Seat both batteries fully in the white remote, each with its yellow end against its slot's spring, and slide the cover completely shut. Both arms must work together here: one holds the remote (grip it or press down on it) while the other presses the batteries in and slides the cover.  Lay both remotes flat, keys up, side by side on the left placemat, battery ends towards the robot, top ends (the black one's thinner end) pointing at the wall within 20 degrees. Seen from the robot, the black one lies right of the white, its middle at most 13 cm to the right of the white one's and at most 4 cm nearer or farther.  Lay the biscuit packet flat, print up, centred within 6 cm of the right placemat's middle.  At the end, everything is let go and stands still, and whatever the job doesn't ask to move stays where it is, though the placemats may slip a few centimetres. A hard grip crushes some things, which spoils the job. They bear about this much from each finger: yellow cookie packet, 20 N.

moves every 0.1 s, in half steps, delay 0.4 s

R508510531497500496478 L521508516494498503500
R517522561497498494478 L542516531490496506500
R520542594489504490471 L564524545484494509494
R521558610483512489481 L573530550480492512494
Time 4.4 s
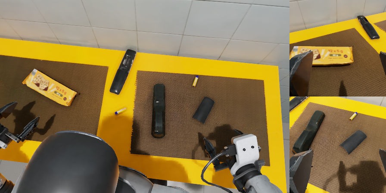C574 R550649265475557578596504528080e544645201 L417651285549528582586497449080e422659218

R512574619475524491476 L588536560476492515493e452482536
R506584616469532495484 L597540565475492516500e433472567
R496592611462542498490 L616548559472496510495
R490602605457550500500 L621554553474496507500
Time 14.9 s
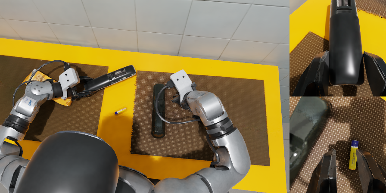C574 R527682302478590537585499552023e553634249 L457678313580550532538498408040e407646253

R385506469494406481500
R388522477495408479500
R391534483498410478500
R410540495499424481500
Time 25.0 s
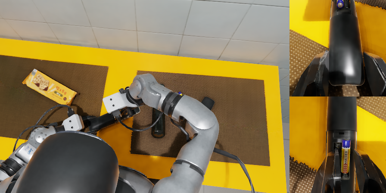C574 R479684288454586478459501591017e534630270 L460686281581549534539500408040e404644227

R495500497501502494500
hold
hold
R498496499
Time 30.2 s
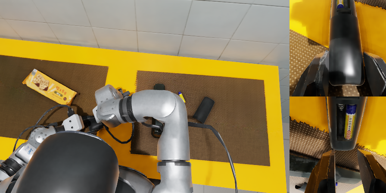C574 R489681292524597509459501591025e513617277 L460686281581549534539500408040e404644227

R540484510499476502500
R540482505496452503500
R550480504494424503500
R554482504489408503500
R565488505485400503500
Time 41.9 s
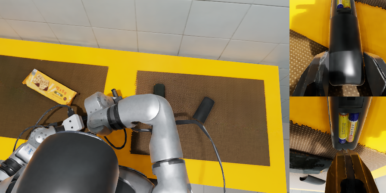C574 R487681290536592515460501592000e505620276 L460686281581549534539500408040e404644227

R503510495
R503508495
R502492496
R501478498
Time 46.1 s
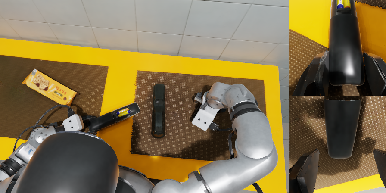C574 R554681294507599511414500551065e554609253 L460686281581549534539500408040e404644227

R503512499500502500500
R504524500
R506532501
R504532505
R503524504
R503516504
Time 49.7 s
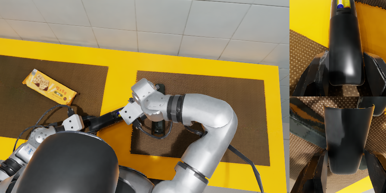C574 R504676291513599506443503582043e536613270 L460686281581549534539500408040e404644227

R500498504502506501490
R494498499
R494498499
R494498499
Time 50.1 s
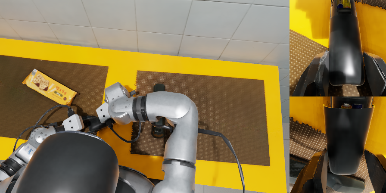C574 R490683291514599504458502591043e520621276 L460686281581549534539500408040e404644227

R496498500
R496498498
hold
hold
hold
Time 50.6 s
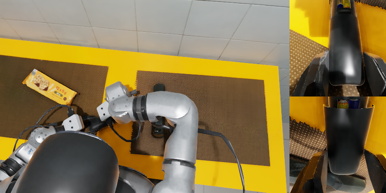C574 R490683292514599504459502591043e520621276 L460686281581549534539500408040e404644227

R500508500
R500518500
R499524502
R500524504
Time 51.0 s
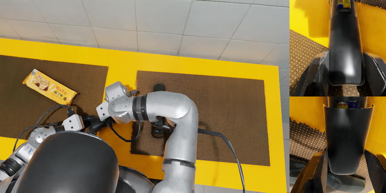C574 R490682292514599505459502591043e520622276 L460686281581549534539500408040e404644227

R503520504
R503518504
R502512501
R500506500
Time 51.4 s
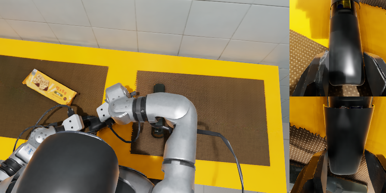C574 R489686291513599504460502592043e519624276 L460686281581549534539500408040e404644227

R493504496
R484504492
R481502490
R481502490
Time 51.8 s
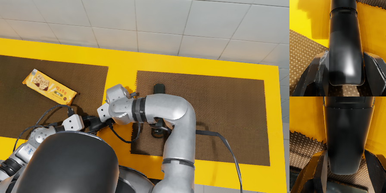C574 R489687292513599504460502592043e519625275 L460686281581549534539500408040e404644227

R479502489
R474502489
R469502486
R461502484498494504490
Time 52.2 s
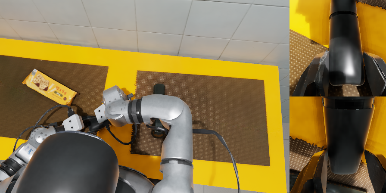C574 R487688291515599505461501592043e516626275 L460686281581549534539500408040e404644227

R465502486499492506490
R469502486498490508490
R471502487498488508490 L500500504
R471502487496490507490 L500500504
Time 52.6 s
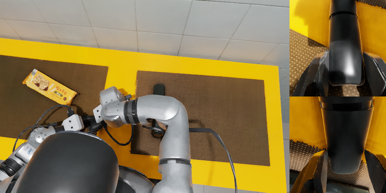C574 R486688290517598505465502594043e514626275 L460686280581549533538500408040e404644227

R473502488496490507490 L500500504
R473502488496490507490 L500500504
R473502488496488507490 L500500504
R473502488496488507490 L500500504
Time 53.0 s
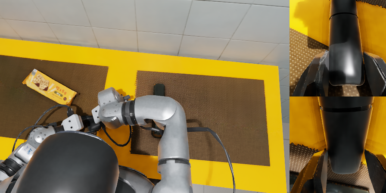C574 R486688290518598505465501594043e513626275 L460686281580549533538500408040e404644226

R473502488496490507490 L500500504
R473502488496490507490 L500500504
R473502488496490507490
R473502488498488508490
R473500488498488508490 L503500504
R469502486498488508490 L501500503
R467502485496490507490 L500500504
R467502485496490507490 L503500504
R469502486496488507490 L500500504
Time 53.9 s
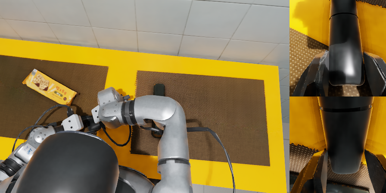C574 R485688290518598505465501594043e513626275 L460686281580549533538500408040e404644226

R469502486496488507490 L501500503
R472502485496488507490 L501500503
R472502485496488507490 L503500504
R472502485496488507490 L501500503
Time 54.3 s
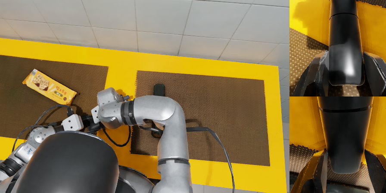C574 R485688290518598505466501594043e512626275 L460686281580549533538500408040e404644226

R472502485496488507490 L501500503
R472502485496488507490 L503500504
R472502485496488507490 L503500504
R471502487496488507490
R471502487496488507490
R472502485496488507490
R472502485496488507490
R472502485496488507490
R472502485496488507490
R488500493496488507490 L501500503500500500526
R502500501496488507490 L501500503500500500526
R501500498496488507490 L502494505501500498522
R509502500 L501488512505498498505
L486476506
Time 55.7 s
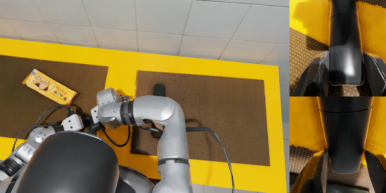C574 R485688290517598505465501594043e513626275 L460687280580550533539500408043e404644226

L470466500505496498500
R501482498 L450460492505498498500
R501462498 L443454493510498494500
R489452503490510515490 L464458508514500491500
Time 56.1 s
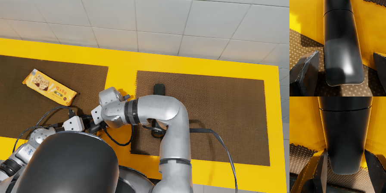C574 R485688290513599505461501592043e515626275 L460688278581551530536497407065e403643226

R478456507481520533490 L489464521516500491500
R467452512468532553490 L506444544509498471500
R460442515462538564490 L512418563502496449500
R452432518458542571490 L512386588494492425500
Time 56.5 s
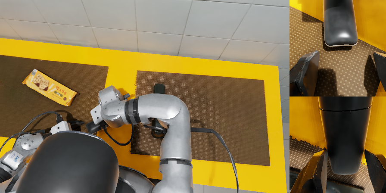C574 R484684290512599504460501592043e516624276 L450686273578555529538494408065e401636222

R449428520458542575490 L511368599488490408500
R450426521457542577490 L509360602483490399500
R454424523458542575490 L506358600483490396500
R456420524458544575490 L502358598480490397500
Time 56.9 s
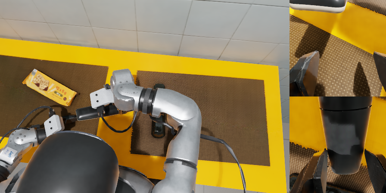C574 R480676292482597486479510597043e523625275 L450679279587540529537486408065e402638225

R456420524458544575490 L500358599481490399500
R454418523460542576490 L497374587483490412500e541546555
R457418522460542576490 L494390576486490423500e545542548
R465426520465536567490 L490426549496492452500
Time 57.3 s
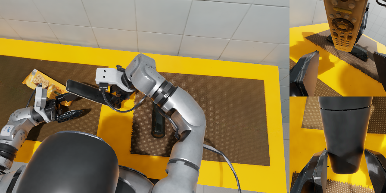C574 R472666295438574474498531595043e527630272 L452658295595491531524456413065e404646236

R470430518469530558490 L486450527505494478500
R481450510483518536490 L488468514508494493500
R490470502494506520490 L490468511510494494500
R493482496501498507490 L490468511512494495500
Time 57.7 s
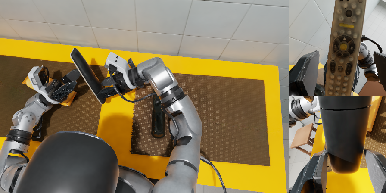C574 R465655299408534482505555583043e527637269 L454642308580453538500437422065e410653244

R492484494503496504490 L490468511512492495500
R492486494503496504490 L493476510509494496500
R493484492503496504490 L495484504505496498500
R494488495503496504490 L499492502
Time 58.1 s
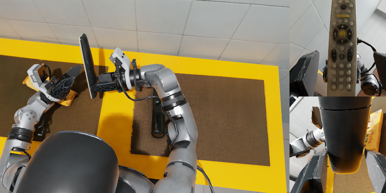C574 R463650302402515492504565576043e526642267 L453641310577450539497436423065e411654246

R496492495
R498496499
R498500499
hold
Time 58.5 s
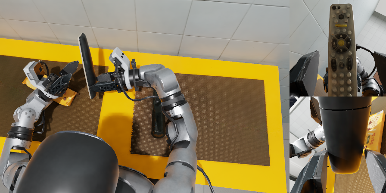C574 R462648301401514491502564577043e526642267 L452637311575447539498439421065e411654247

hold
hold
hold
hold
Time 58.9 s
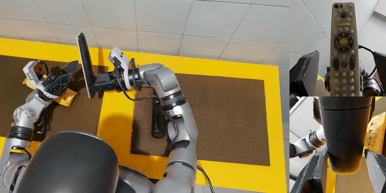C574 R462647301401513490501564577043e526642267 L452637311575447539499439420065e411654247

L517490507
L535480514
L548476516
L554482513
L545488508
L537492506
L523498503500502500460
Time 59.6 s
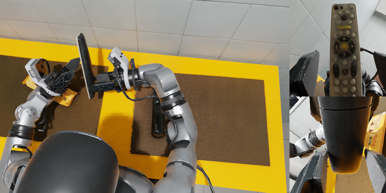C574 R462648301401513490501564577043e526642267 L455635313575447540500440420065e412655248

L513500500500502500460
L508502497500502500460
L508502497500502500460
L508502497501502503460
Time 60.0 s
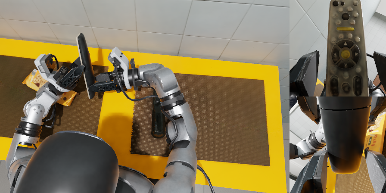C574 R462648301401513490501564577043e526642267 L462632315575447540499439421058e415656250

L508502497501502503460
L507502499
L507502499
L505502498
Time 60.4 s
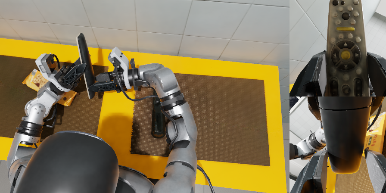C574 R462648301401513490501564577043e526642267 L462632315575447540499439421045e415656251

L503502499
hold
hold
hold
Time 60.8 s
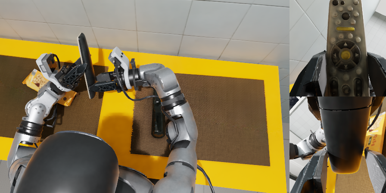C574 R462648301401513490501564577043e526642267 L462632315575447539499439420045e415656251

R500500500500500500529
R500500500500500500529
R500498500500500500524
R504500500500500500506 L492492503
L492492503
L493494501
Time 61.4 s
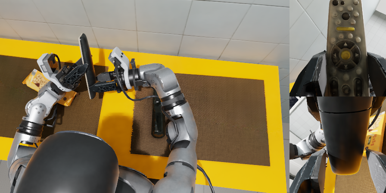C574 R462648301401513490501564577056e526642267 L464633314576448539498439421045e415656251

L496496500
L497496501
hold
R540500501 L479500500
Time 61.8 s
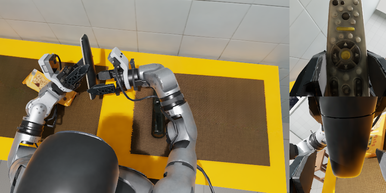C574 R462648301401513490501564577071e526642267 L464633314576448539499439421045e415656251

R579498501 L459500501
R577510500507514490500 L437520503498494517490
R550520495514524482500 L425536506497486532490
R542528497521540473500 L403554508494478551490
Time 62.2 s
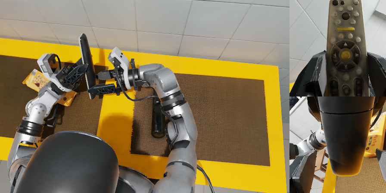C574 R463647301401513490501564577071e527642266 L463632314576447539498440420045e415656251

R551530502524552467500 L387566508491472561490
R555534502523558465500 L375572506488466566490
R559532504523558465500 L370572506486464565490
R563534506519560465500 L367568504485464567490
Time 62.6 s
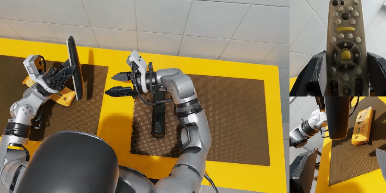C574 R475651301402521501514560579071e535644261 L452636315579457543510439422045e409651248

R563536504513560466500 L364568505481462567490e484464478
R566538503506562467500 L361570502477462565490e488470485
R569542502502562467500 L357574501474460566490
R571546499495562466500 L355580496467460566490
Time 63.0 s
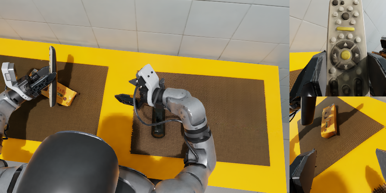C574 R484659301415539536552543574071e539652248 L431650315579494561547443433045e402641241

R572550497490562463500 L356576494467462566490
R573552495484560462500 L356574490466464565490
R574556492479560459500e468510497 L355582483459464564490
R561552487476548465500 L368574480461468556490
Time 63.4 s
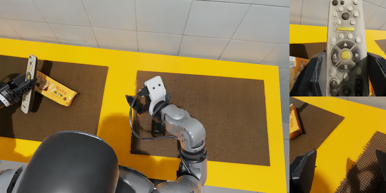C574 R495665302443550565582527551071e533659240 L408662314560531574578458453045e399635239

R541546486475538471500 L382566476462472550490
R522530489482522482500 L420546476473482533490
R505520491490508493500 L449524477483490523490
R497512492 L471510482491494513490
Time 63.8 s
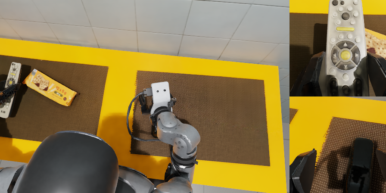C574 R508672303483564575598509515071e525662238 L387674314529561574596483476045e399632242

R495510493 L479502489495496509490
R497510494 L481498492496496507490
R495510493 L480498492496496507490
R496508495 L483500493497498505490
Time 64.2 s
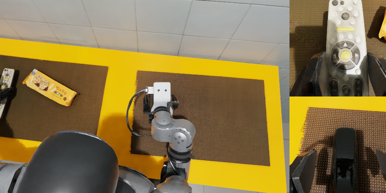C574 R512676302499570571600501501071e523662240 L377681312513573567599496485045e399632247

R499506497 L489500494
L494498499
hold
hold
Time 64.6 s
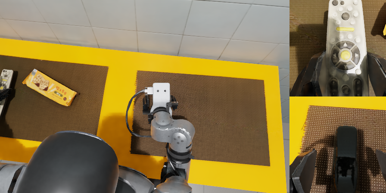C574 R512676301499571571600500501071e523663239 L376681312511574567599498486045e399632246

hold
hold
hold
R496482503505496498500
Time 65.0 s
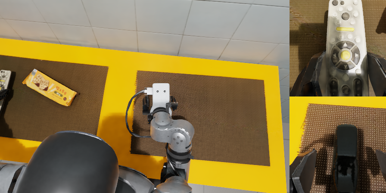C574 R512677301499571570600500501071e523663239 L375681311509574566599499487045e399632247

R493466505512494499500
R487458507515492501500
R491462504514494503500e523494503
R498486499504500502500e525494495
R499508493496506503500
R501530489489512503500
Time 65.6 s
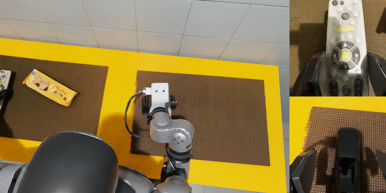C574 R511674302498569573600500503071e523662240 L375681311509574566599499487045e399632247

R513538489487518500500
R514526494491514500500e512500490
R508512497496506500500e516496495
hold
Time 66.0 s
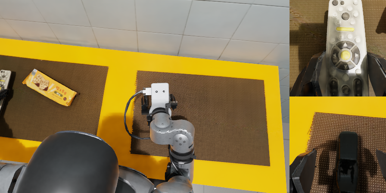C574 R511673301498568574600500503071e526662239 L375681311509574566599499487045e399632247

R493498501
R496498500
R497498501
hold
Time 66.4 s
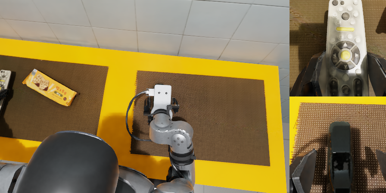C574 R513677300504571570600499495071e527662237 L375681311509574566599499487045e399632247

hold
hold
R501510503 L502510501
R501522503 L502520501
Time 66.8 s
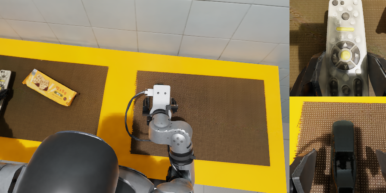C574 R513677300503572570600500496071e527662237 L375681311509574566599499487045e399632247

R506538501 L503526499
R504544500e523498474 L501530494
R504544500e520496474 L500522496
R504544502 L502518496
R502532501 L502514496498500499518
R504522502 L504510497498500499518
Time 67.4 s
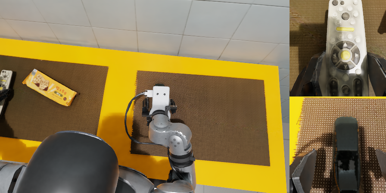C574 R512681300502572570600501496071e528662235 L375683312509574567599500487045e400633248

R504510500 L504506497498500499515
R505508498 L505508496
R505504498499500497460 L503468490
R505504498499500497460 L501426485
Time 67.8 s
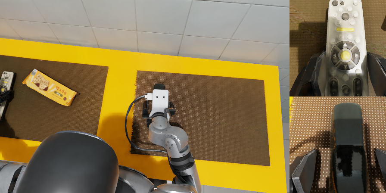C574 R512688300502572569600501496071e531662231 L374685312509574567599500487053e400635248

R505502498499502497460 L516432508508492489505
R504502500501500498460 L534460538523484478505
R504502500501500498460 L541484551527472474507
R504500500501500498460 L543490547525466475500
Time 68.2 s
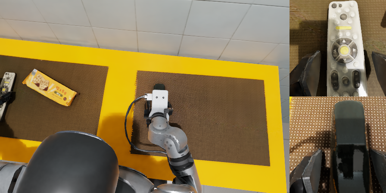C574 R512689300502572570600501496052e531662231 L374683309508576564599501486061e400633247

R505502498 L550488547522460475506
L555486545518456478500
L561482539512454481506
L562480533506452485505
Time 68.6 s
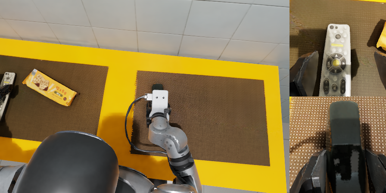C574 R512689300502572570600501497045e531662231 L378676314507568573600493497068e399631243

L565482518499450488505e533566515
L566486508495448493500e543572525
L565490492488446498500
L565492480483444502500
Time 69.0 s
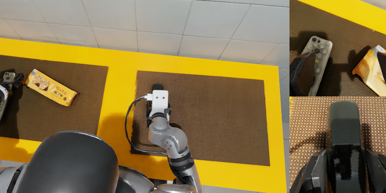C574 R512689300501571570600501497045e531662231 L386675321492561579596482523075e401639242

L571504465477442506500
L572510457473440508500
L564514455474444511500
L556516453474450511500e744554570
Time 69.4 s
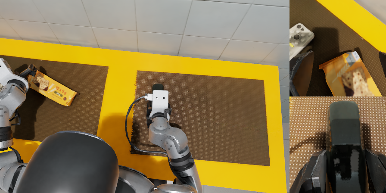C574 R512689300502571570600501497045e531662231 L396673323468565569581481555078e409650247

L519522447471466512500
L462500457481480524500
L497492494497500510500
L512492507501506503500
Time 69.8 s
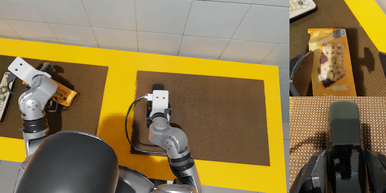C574 R512689300502571570600501497045e531662231 L412674319450571549559486580078e427661257

L516492508502506501500
L518492509504506502500
L515492510504506502500
L510494507
